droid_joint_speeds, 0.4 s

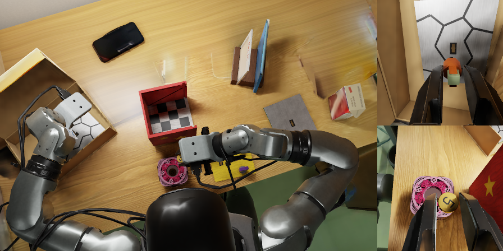R joints -60 -60 47 -40 62 43 28, 182 13 124, -5 78 -62, 100 7 0, 19. L joints -74 75 -62 1 -9 62 -71, 293 276 78, 10 4 -99, -79 -60 -10, 17. Camera 97 10 942, 19 -3 -98, -15 -99 0

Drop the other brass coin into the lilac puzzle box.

[0.02, 0.19, 0.18, 0.02, -0.20, -0.02, -0.02, 1.00, 0.00, 0.00, 0.00, 0.00, 0.00, 0.00, 0.00, 1.00]
